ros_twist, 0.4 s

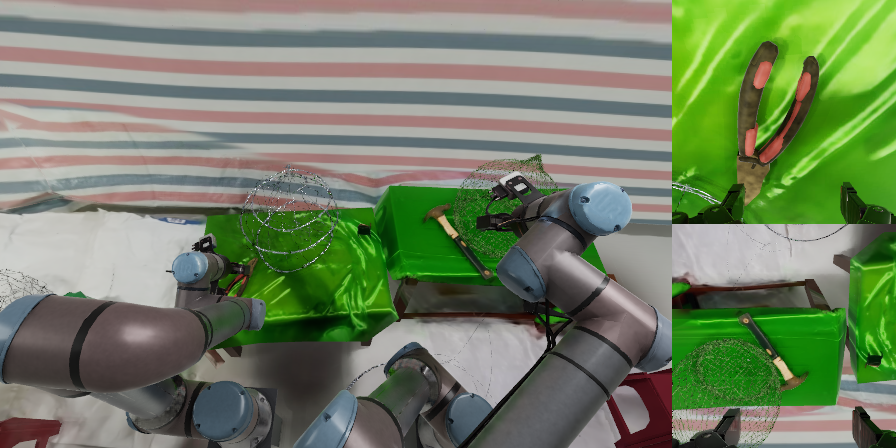R 374 -333 415, 49 0 -87, 1 100 0, 88. L 427 378 49, 47 -4 -88, 9 100 0, 78. Camera -88 26 1076, 56 2 -83, 5 -100 1

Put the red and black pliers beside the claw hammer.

right_twist: {linear: {x: 0.000, y: 0.000, z: 0.000}, angular: {x: 0.00, y: 0.00, z: 0.00}}
right_gripper: {position: 0.088}
left_twist: {linear: {x: -0.063, y: -0.032, z: -0.023}, angular: {x: 0.12, y: 0.54, z: -0.49}}
left_gripper: {position: 0.088}
